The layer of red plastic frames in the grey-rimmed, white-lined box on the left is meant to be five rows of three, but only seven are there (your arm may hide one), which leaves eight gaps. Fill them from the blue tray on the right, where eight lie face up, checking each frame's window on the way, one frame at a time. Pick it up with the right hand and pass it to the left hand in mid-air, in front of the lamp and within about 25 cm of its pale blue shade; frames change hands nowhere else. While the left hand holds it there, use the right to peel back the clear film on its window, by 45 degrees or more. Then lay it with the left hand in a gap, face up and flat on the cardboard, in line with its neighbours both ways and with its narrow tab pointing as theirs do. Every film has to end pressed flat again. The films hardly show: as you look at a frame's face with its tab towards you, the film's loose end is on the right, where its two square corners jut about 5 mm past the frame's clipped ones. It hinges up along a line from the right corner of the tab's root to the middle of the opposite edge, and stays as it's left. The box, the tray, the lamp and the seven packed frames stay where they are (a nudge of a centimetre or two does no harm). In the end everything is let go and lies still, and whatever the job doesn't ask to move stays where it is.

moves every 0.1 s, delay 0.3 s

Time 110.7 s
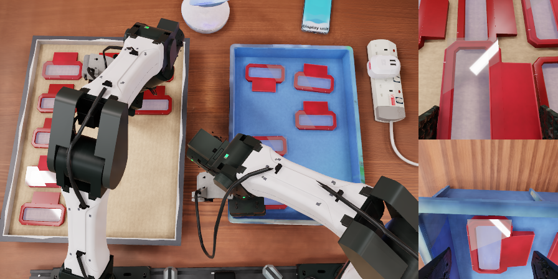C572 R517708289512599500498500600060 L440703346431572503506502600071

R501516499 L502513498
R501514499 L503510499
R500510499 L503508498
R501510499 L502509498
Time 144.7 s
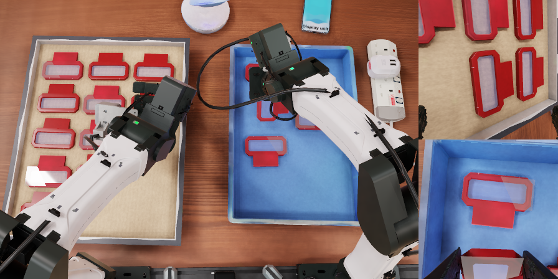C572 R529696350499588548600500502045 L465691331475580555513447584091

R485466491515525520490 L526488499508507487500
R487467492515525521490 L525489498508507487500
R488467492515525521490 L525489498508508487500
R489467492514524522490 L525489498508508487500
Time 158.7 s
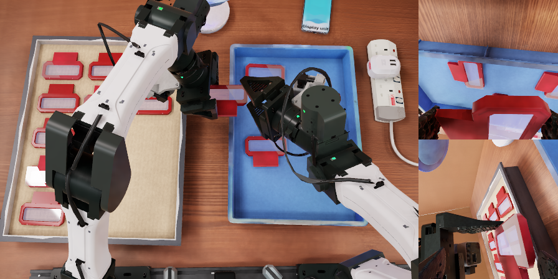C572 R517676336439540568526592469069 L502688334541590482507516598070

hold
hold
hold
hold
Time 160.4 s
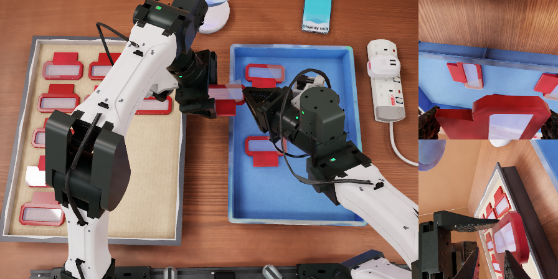C572 R517676335439541568527591469017 L501688334541589482507516598070

R488501490494510497500
R483498490492517495500
R484491495493523494500
R492485503498521497500
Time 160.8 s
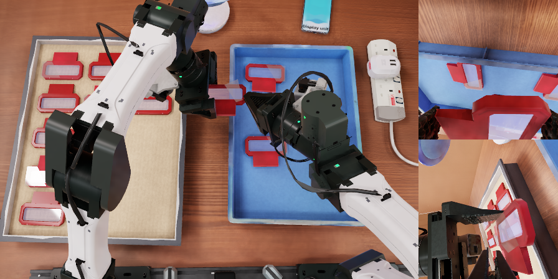C572 R516675331441543568528590467006 L501688334541590483506516598070

R501486510499522498500
R507494510496522496500
R501498513497516498500
R498500516499511500500
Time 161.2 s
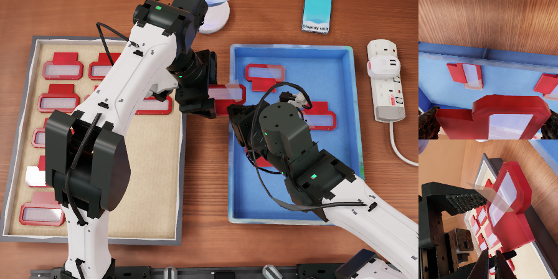C572 R510675327456554572530584455006 L501688334541590483506516598070

R497504516500507500500
R495503514500504500500
R494501512500503500500
R494500511
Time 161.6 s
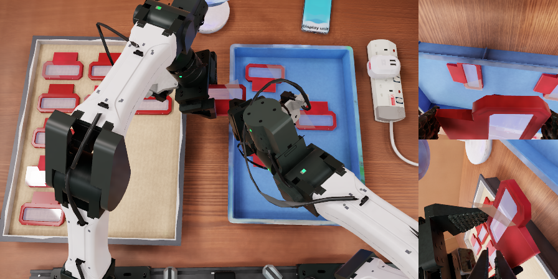C572 R510675329465557575527582450006 L501688334541590483506516598070

R494499511
R495500512
R496500510
R498500508
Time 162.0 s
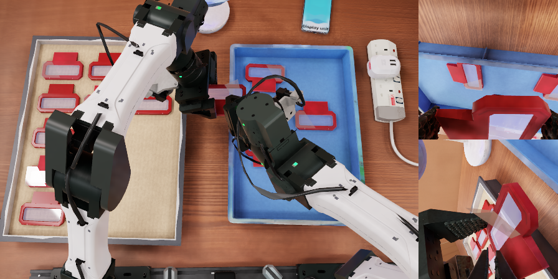C572 R509677332466557575527582449006 L501688334541590483506516598070

R499499507
R499498506
R499498506
R499498506
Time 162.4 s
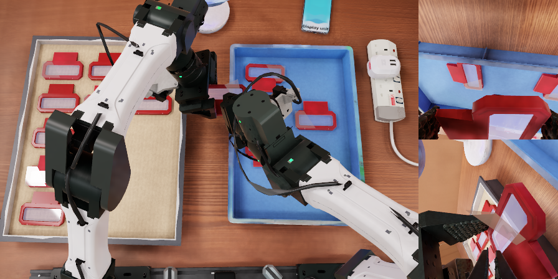C572 R508678333466557575527582449006 L501688334541590483506516598070

R500498505
R501499503
R501500502
hold
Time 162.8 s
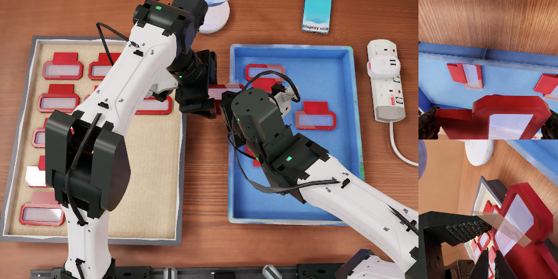C572 R507677334466557575527582450006 L501688334541590483506516598070

hold
hold
hold
R505499503500502501524
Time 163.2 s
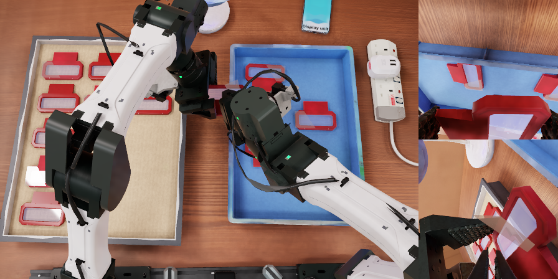C572 R507677335467557575526582449006 L501688334541590482506516598070

R509500506500503500524
R516500510500505500512
R520500512500506500500
R518500511500505500500
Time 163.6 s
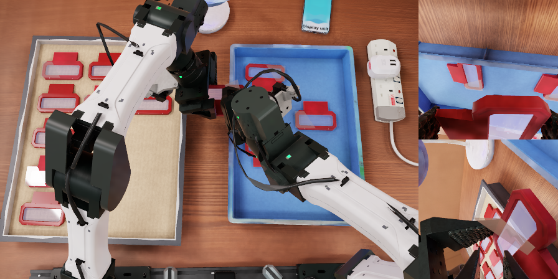C572 R508677335468557576525582449023 L501688334541590482506516598070

R512500507500503500500
R504500502
hold
R505500502500501500537
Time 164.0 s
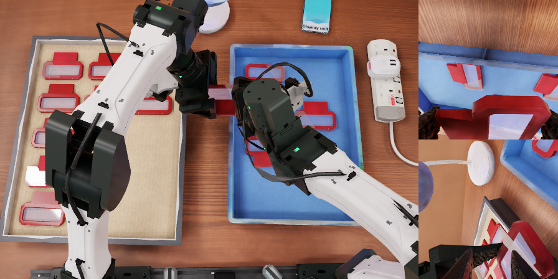C572 R514677339473557578521582447029 L501688334541590483506516598070

R509500504500503500537
R514502506500504499517
R517504506499504499500
R517503504499504499500
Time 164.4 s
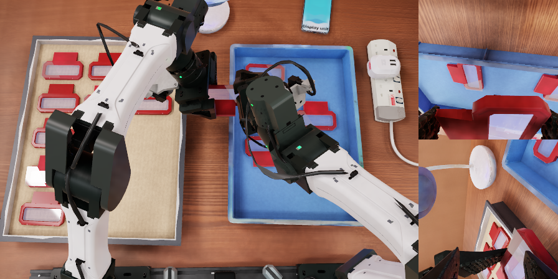C572 R516676340474556579520583448056 L501689334541590482506516598070

R514502500499503499500
R511496489
R512490480
R513482476501500500495
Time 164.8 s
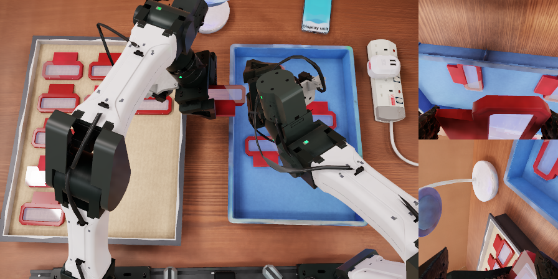C572 R521676343479556580517583447065 L501689334540590482506516598070

R513482474501500501495
R510494479
R506503484
R503508488
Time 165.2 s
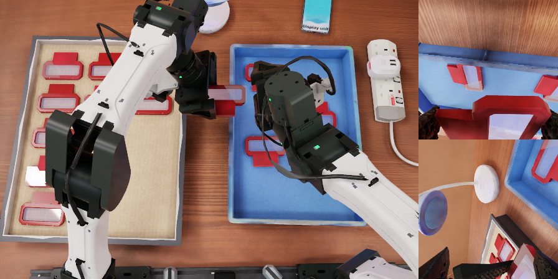C572 R524670339479555581516583447061 L501689334540590482506516598070

R503510489498499498500
R502509490
R502508490
R501505492
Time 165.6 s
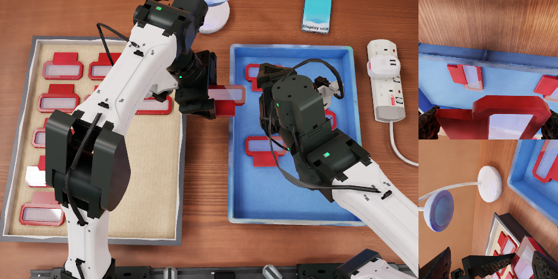C572 R525668338479555581516583447061 L501689334540590482506516598070

R500502495
R499502497
R498502498
R498501498
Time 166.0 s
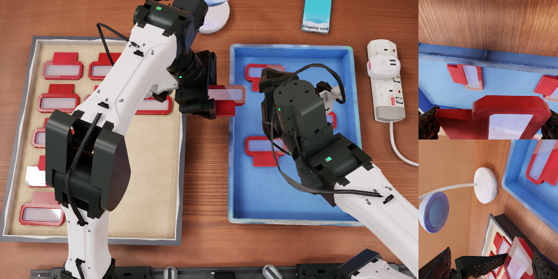C572 R527670336480556580516583446061 L501689334540590482506516598070

R499500499
hold
hold
R501502502496500500500 L500499500502503500490
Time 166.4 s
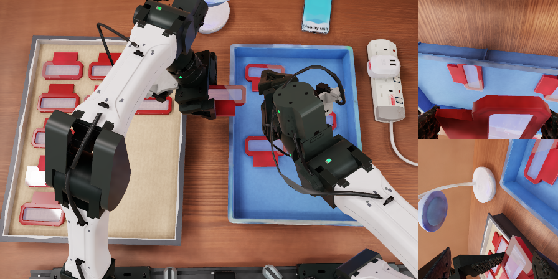C572 R526671335480556580517582446061 L501689334541590482506517598070

R502504504492500501500 L500499500504507501490
R503505512486501503500 L498499500507514501490
R502503521482502506500 L497499501511520502490
R505509529479504508506 L496500502513524504490
R506514533478504509506 L495500501514526505490
